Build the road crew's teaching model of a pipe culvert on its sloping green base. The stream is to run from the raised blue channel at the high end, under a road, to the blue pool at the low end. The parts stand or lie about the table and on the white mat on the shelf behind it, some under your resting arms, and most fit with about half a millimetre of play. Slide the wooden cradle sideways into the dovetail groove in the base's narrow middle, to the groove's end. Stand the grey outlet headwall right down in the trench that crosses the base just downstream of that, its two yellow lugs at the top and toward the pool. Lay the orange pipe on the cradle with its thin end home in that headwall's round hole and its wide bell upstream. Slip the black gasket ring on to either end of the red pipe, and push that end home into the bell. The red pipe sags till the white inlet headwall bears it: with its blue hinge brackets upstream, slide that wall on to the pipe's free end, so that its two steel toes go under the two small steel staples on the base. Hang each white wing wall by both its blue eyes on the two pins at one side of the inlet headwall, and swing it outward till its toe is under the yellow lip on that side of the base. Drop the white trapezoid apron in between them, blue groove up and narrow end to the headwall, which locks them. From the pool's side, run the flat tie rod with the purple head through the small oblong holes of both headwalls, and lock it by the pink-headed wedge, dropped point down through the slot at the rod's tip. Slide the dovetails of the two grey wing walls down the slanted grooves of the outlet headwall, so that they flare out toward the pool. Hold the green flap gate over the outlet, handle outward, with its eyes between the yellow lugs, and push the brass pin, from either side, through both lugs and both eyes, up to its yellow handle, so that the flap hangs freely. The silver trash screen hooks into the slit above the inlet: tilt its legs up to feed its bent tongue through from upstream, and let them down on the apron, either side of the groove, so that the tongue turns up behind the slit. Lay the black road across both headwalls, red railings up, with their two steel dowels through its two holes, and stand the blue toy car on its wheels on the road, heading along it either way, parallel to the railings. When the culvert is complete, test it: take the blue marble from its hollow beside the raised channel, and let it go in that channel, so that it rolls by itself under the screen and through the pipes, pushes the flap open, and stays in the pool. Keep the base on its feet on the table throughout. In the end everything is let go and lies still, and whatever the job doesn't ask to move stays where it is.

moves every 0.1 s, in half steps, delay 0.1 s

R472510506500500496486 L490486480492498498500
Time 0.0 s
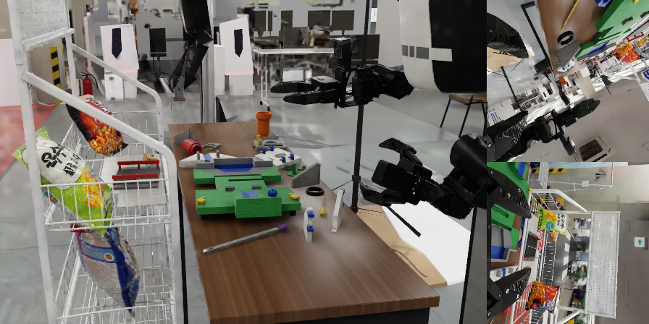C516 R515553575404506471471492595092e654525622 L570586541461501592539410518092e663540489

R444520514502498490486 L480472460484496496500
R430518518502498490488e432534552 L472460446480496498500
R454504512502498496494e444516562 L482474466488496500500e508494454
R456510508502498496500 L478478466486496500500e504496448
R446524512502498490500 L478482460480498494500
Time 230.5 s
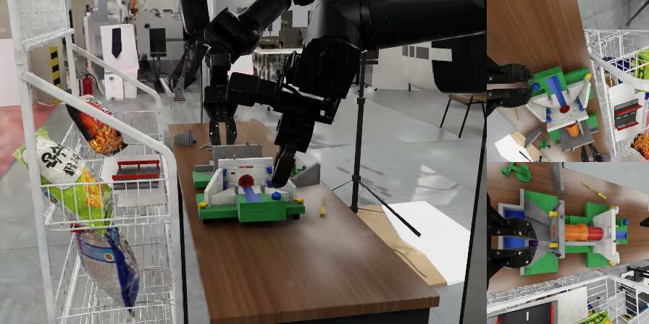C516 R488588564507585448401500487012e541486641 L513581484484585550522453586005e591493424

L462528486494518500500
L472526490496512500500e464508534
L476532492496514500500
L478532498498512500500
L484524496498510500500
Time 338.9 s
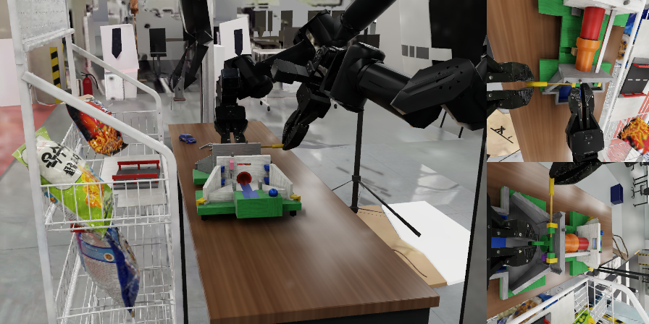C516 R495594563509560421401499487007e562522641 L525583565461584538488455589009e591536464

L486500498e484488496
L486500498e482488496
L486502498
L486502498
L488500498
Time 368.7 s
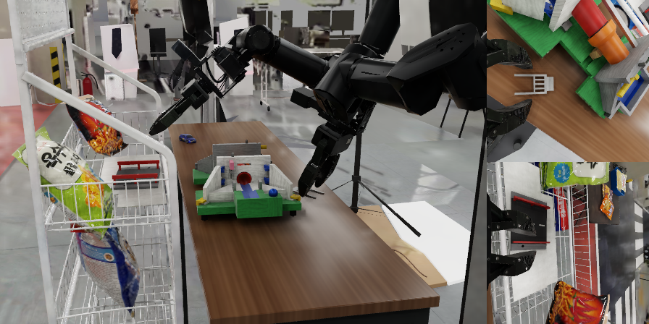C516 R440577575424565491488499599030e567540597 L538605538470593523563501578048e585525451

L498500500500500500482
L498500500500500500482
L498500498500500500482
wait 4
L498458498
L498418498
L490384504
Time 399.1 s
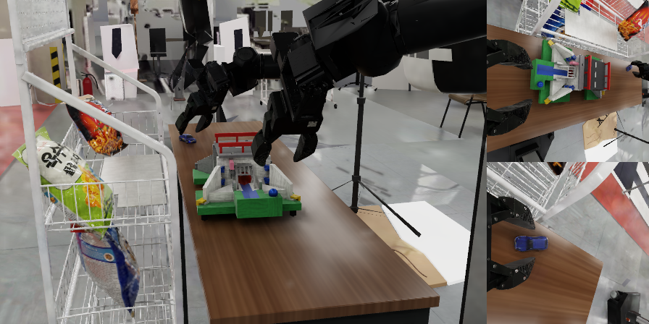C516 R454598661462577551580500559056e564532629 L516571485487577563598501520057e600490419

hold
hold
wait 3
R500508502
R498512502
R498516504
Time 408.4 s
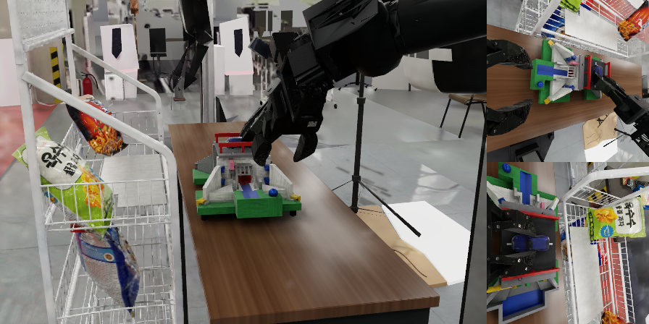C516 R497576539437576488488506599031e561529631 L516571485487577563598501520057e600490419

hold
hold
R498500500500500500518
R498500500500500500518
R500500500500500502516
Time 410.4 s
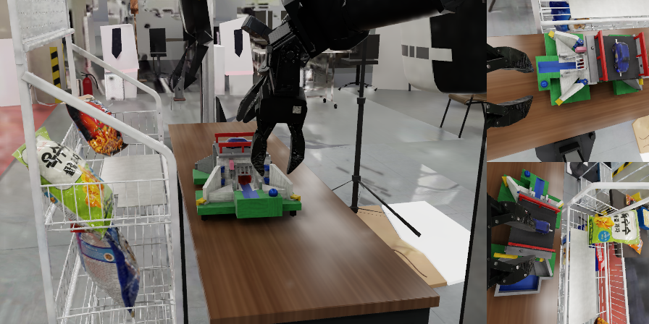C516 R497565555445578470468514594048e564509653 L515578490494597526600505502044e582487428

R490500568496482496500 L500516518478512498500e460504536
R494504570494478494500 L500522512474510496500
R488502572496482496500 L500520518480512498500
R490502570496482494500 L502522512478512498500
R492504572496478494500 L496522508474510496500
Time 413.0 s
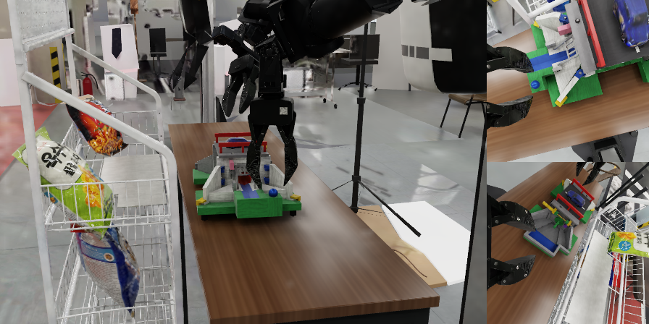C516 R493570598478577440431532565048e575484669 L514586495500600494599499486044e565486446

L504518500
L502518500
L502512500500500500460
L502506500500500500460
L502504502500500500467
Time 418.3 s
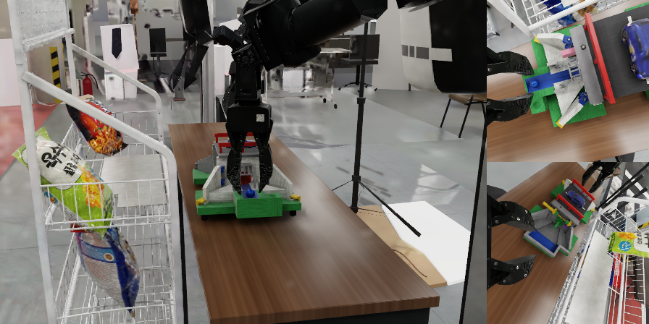C516 R493571598479577440431532565048e575484669 L503589495500600496599500486034e562488452

hold
hold
hold
L500484498
L502466498
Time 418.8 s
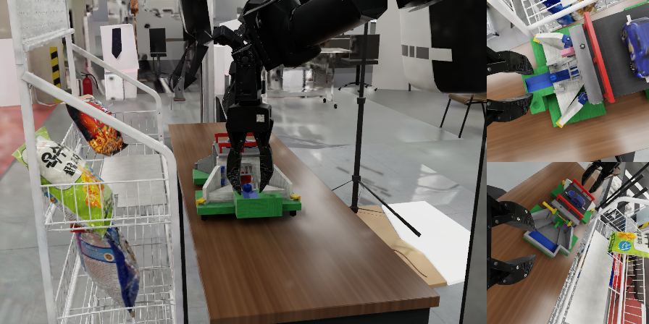C516 R493571598479577440431532565048e575484669 L503589495500600496599499486035e562487451

L512434488
L524412480
L530400474
L532400474
L518438484
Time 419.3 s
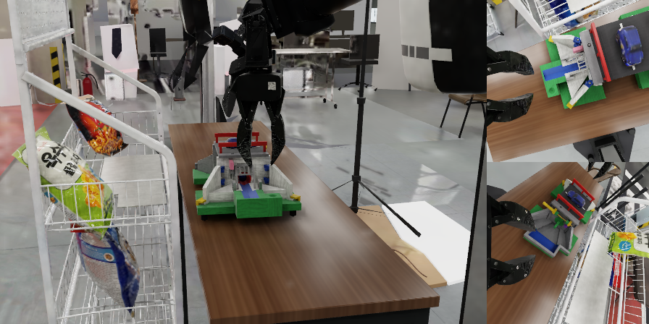C516 R493571598479577440431532565048e575484669 L509571490501600495599498486035e566478443

L502476496
hold
hold
hold
hold
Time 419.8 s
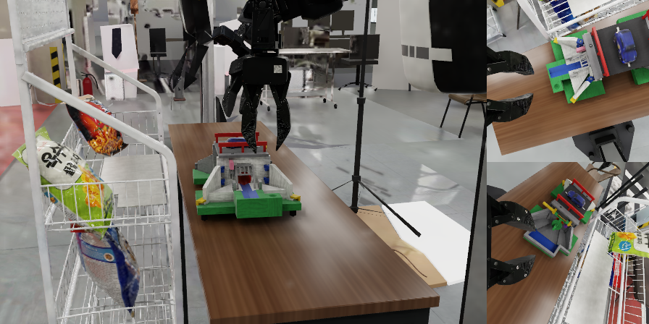C516 R493571598479577440431532565048e575484669 L510566489500600496599499485035e568474440

hold
hold
hold
hold
hold
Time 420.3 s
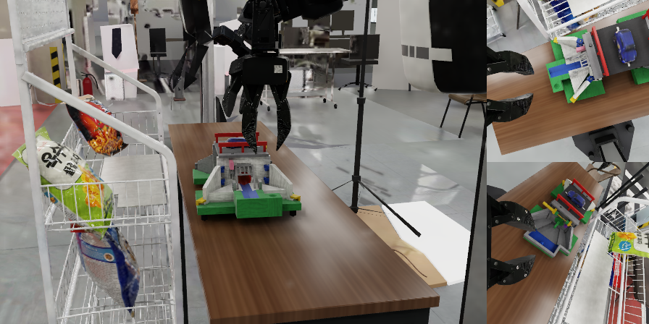C516 R493571598479577440431532565048e575484669 L511566489500600496599499486035e568474440

hold
hold
hold
hold
hold
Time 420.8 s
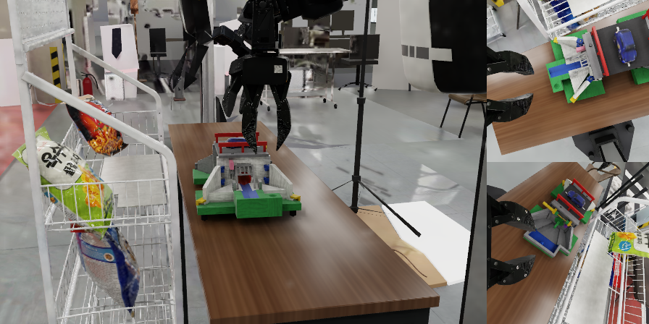C516 R493571598479577440431532565048e575484669 L511566489500600496599499486035e568474440

done
